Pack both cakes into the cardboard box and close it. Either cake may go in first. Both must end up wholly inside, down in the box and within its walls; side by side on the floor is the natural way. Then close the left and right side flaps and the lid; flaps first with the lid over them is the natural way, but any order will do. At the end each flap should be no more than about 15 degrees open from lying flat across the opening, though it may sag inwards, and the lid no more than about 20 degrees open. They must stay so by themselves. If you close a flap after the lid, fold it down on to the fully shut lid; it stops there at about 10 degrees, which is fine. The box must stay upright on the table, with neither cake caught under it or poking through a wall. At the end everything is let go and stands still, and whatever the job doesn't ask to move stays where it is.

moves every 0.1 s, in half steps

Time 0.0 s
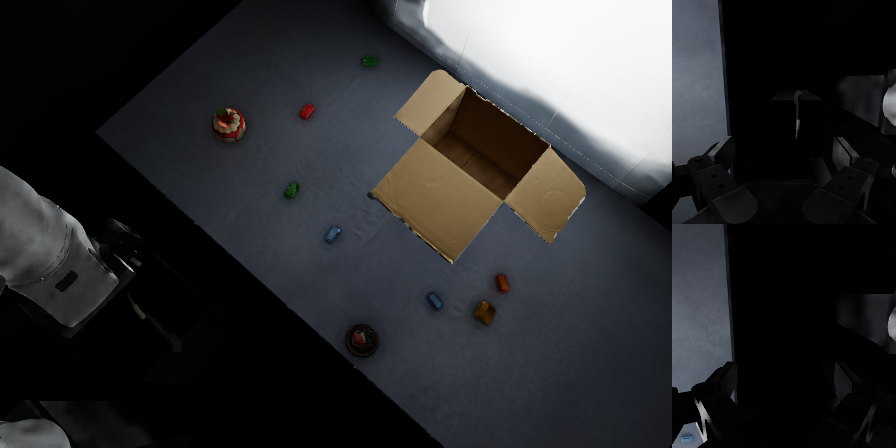C572 R523673209501600499435500424085e446587119 L429673288500600498434499425085e350588201

R498508515500484497500 L504506519500484497500
R497516532502470496500 L507514537500468497500
R496526548503456492500 L509522554500454494500
R495534556503448492500 L512530563499448496500
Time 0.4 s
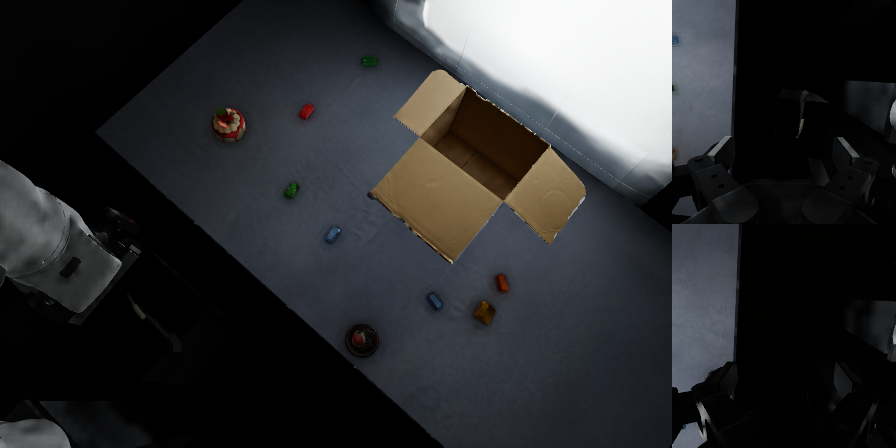C572 R522673213503600502445503416085e447587119 L429674292503600500444502417085e352587201

R495542556502446490500 L515532566497444494500
R495544554502444490500 L519532567496442496500
R497546552502444490500 L522532567496442496500
R497544552502444490500 L522532567497442494500
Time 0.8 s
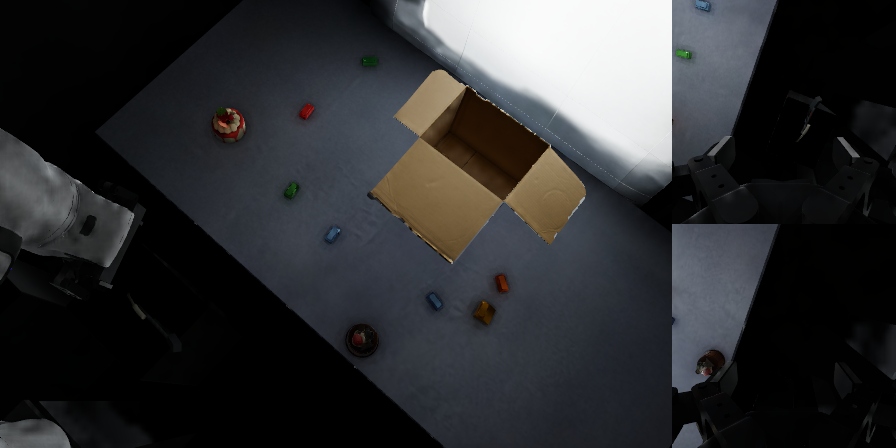C572 R521677221507600505470507405085e452585122 L430677302506600502469504405085e359584206

R497544552502444490500 L522532567497442494500
R497542552503444492500 L522532567497442494500
R498544551503444492500 L522530567496442493500
R498544551503444492500 L522530567496442493500
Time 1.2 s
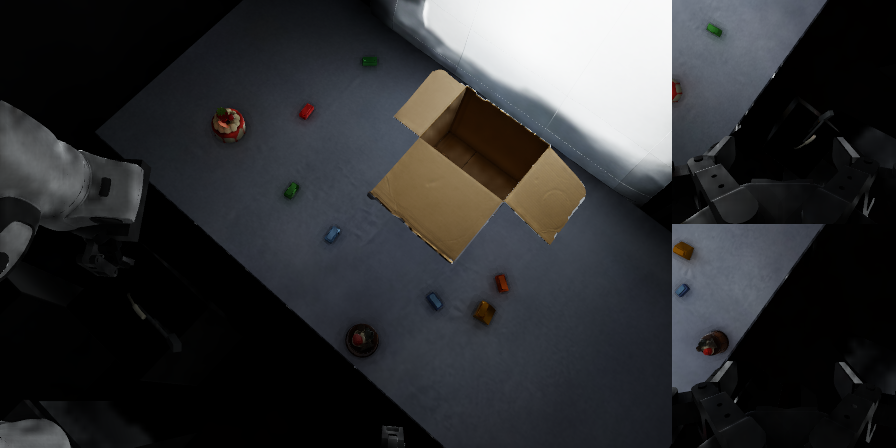C572 R520682229510599509497509400085e457583126 L432681311508600505496505400085e365582212

R498544551503444492500 L522532570496442493500
R498544551503444492500 L522532570497442494500
R498544551503444492500 L522534570497442494500
R497544549502444490500 L523534569497444494500
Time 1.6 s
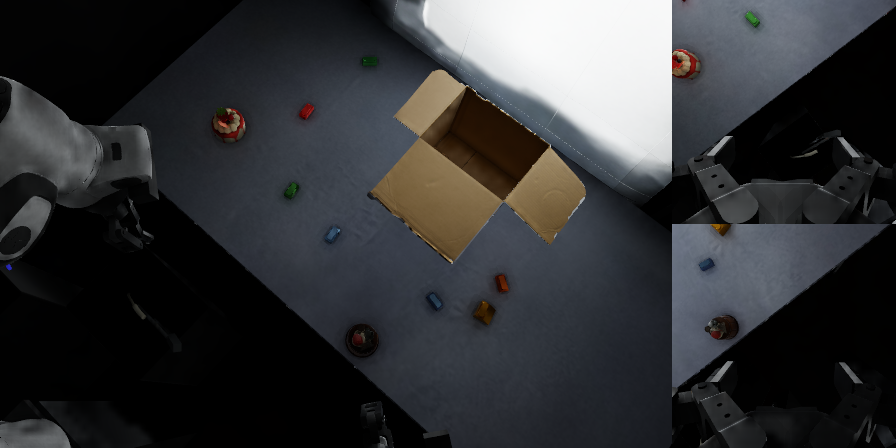C572 R520686237511598514524511403085e462581130 L434684320510599508523505403085e370580219

R497542549502446490500 L523534569496444493500
R497542549502446490500 L522534570496442493500
R498542551503444492500 L522536570496442493500
R500540550503444492500 L522536570496442493500
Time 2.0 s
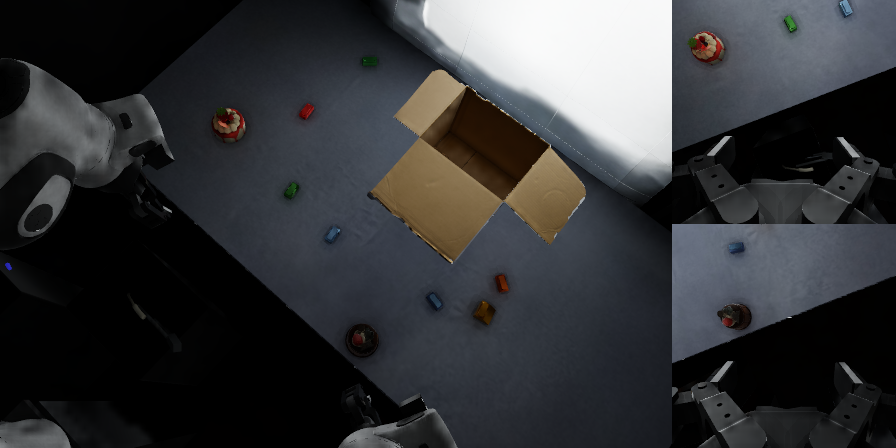C572 R518691243511598518549511413085e466580136 L436687329511599511549504413085e375580226

R501540551503444492500 L522536570496442493500
R501540551503446492500 L522536570497442494500
R499544561507450490500 L520538571497442494500
R498550571510456490500 L517538571499444496500
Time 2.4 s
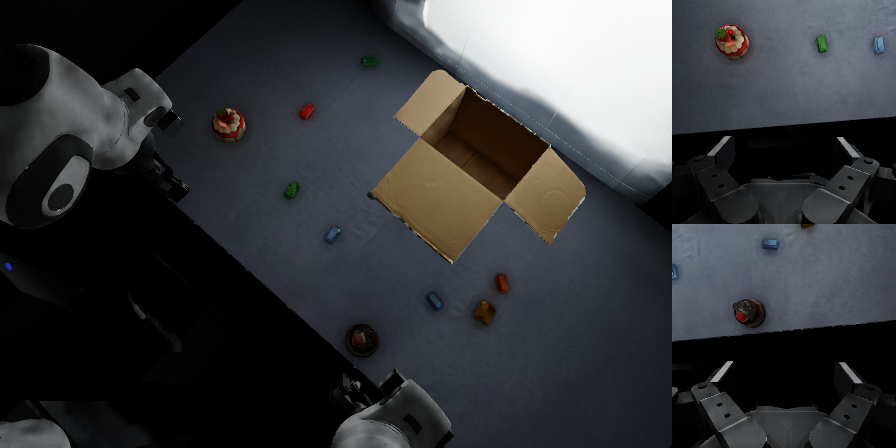C572 R518695250511597524570510429085e470580142 L438691338512598513571501430085e379580234

R496558581517470489500 L515538566500450497500
R496566586522482488500 L512534560500456497500
R496572589524490488500 L511532556500460497500
R498560565517496492500 L509526541499470499500
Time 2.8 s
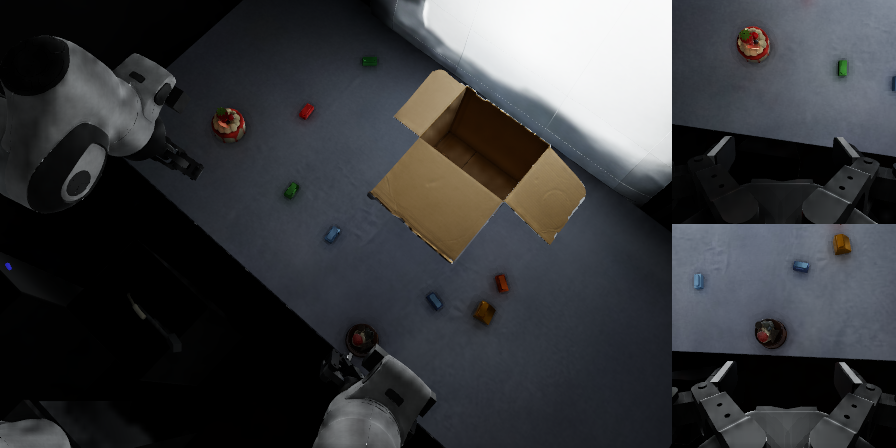C572 R517701261513593534577512437085e473580152 L439694344511598516584499445085e382581241

R498564562519498494500 L507524540500470500500
R499564566522498491500 L509526541500470500500
R499568578527498488500 L510526546501466499500
R497558561520498489500 L507524537500474500500
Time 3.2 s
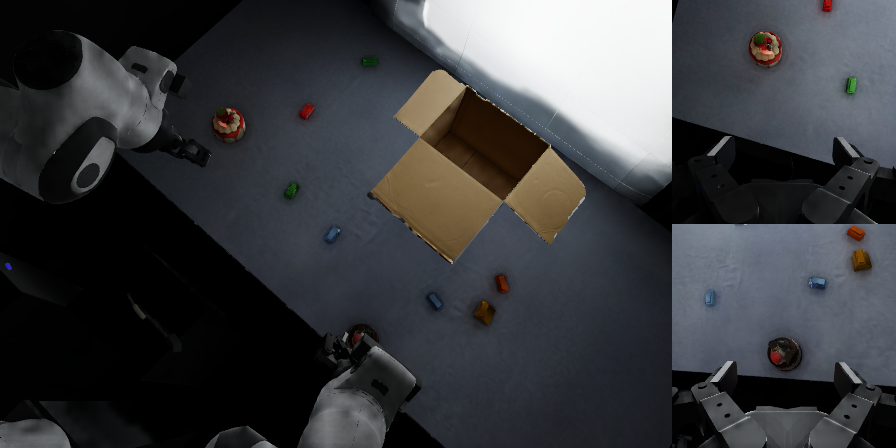C572 R516708269517588545578516440085e475583165 L440695348510598517591498458085e384582245

R503546538511500495500 L511534556506480497500
R509530522507502499500 L512544574513484493500
R511512515 L511548580514486492500
R505504511 L513558587517490492500
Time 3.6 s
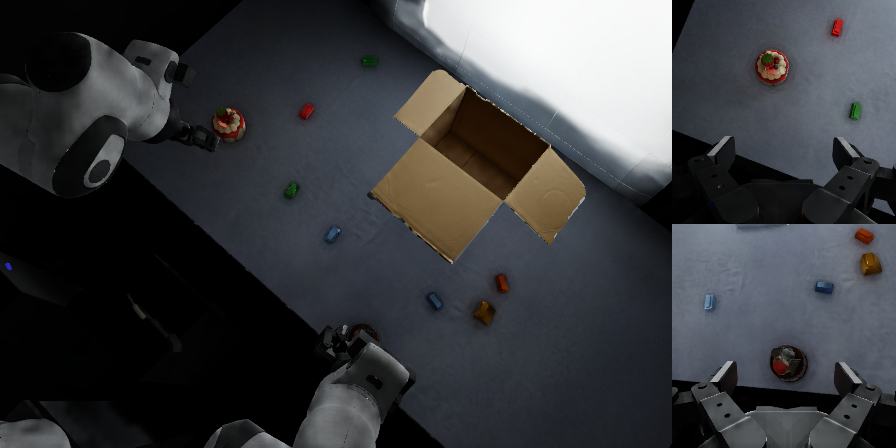C572 R516713273518585549579517441085e478586173 L442699357513596524594496466085e386585252

R503502509 L512562592517492492500
R500504508 L515560592520496492500
R500506506 L514552577516496493500
R501506504 L512548568514498495500
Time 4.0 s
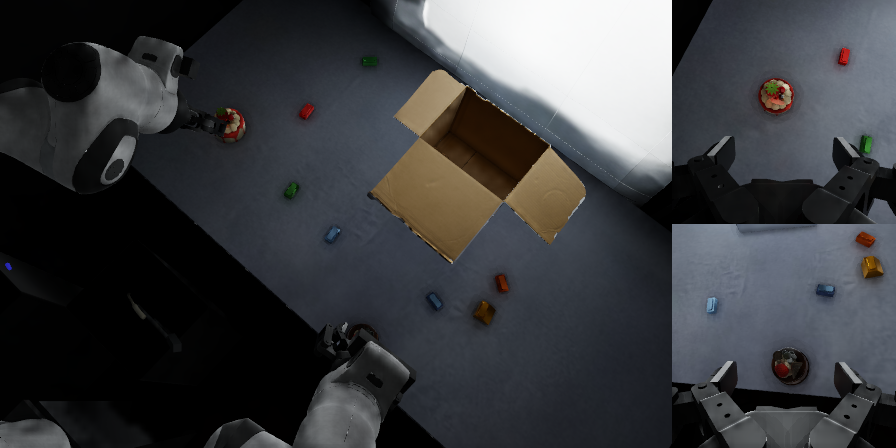C572 R516713274519585550579518441085e479586174 L444706368516593534594495467085e389589261

R501506501 L512542560511498495500
L511536556511498495500
L508534550510498496500
L507532543510498496500
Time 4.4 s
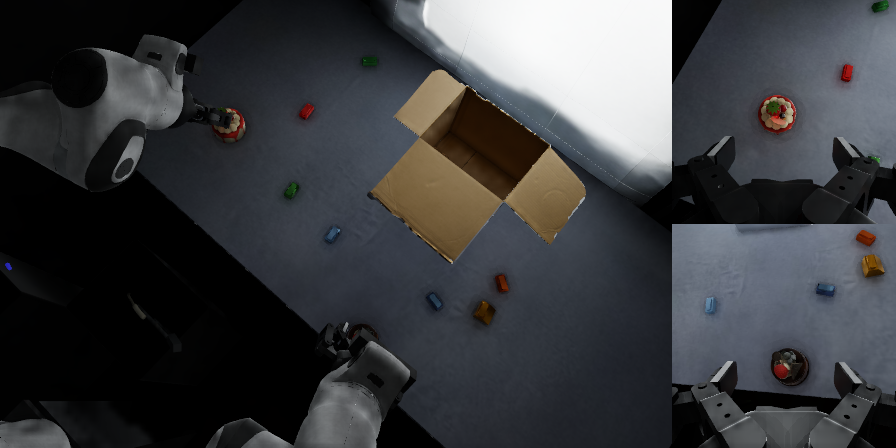C572 R516714274518585550578518441085e479586175 L445709374519590539594495467085e391592266

L506528538509498497500
L506526533506498497500
L506524530506498497500
L508524529
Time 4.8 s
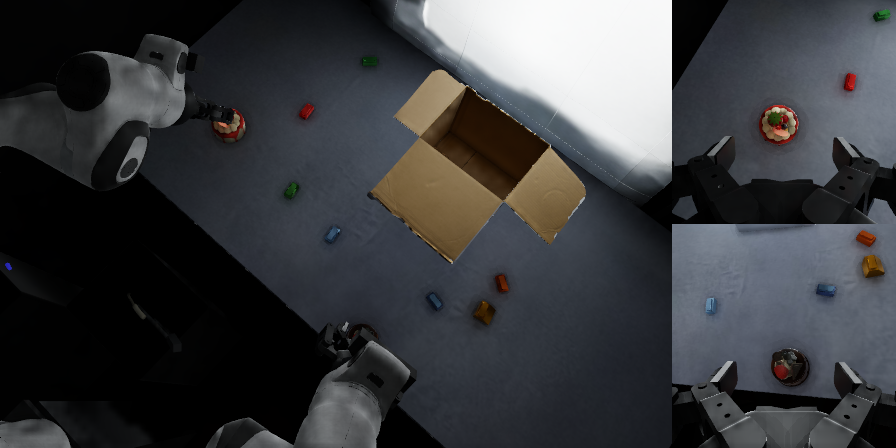C572 R516714274518585550578518441085e479586175 L445711377520589542594494467085e392594269

L506524530506498497500
L503522524
L504520519
L502516514
